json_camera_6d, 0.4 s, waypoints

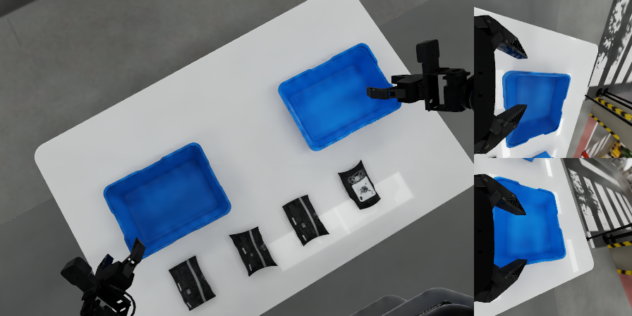R 404 -217 1089, -49 -24 84, 84 -38 38, 99. L -307 235 1023, -2 -50 87, 83 -49 -26, 100. Camera 1167, 0 -15 -99
{"right": {"position": [0.404, -0.217, 1.089], "rotation": [-0.230, -0.891, -0.391, 0.843, -0.383, 0.377], "gripper": 0.099}, "left": {"position": [-0.307, 0.235, 1.023], "rotation": [-0.559, -0.714, -0.421, 0.829, -0.493, -0.265], "gripper": 0.100}}

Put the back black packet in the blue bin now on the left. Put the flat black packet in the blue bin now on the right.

{"right": {"position": [0.325, -0.071, 1.080], "rotation": [-0.298, -0.879, -0.371, 0.865, -0.414, 0.285], "gripper": 0.100}, "left": {"position": [-0.243, 0.278, 1.026], "rotation": [-0.502, -0.768, -0.399, 0.860, -0.490, -0.140], "gripper": 0.099}}
